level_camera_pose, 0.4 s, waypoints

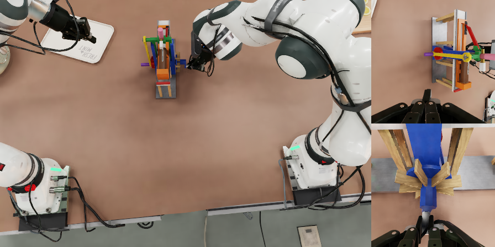R 12 1054 646, -57 82 -1, -2 0 100, 13. L -336 801 599, 57 82 1, 82 -57 1, 0. Camera 1088, -1 94 33, 100 1 0
R503764411443582499498500600013 L416700400557582501582443501000

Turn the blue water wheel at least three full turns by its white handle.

R503761407443582499498500600000
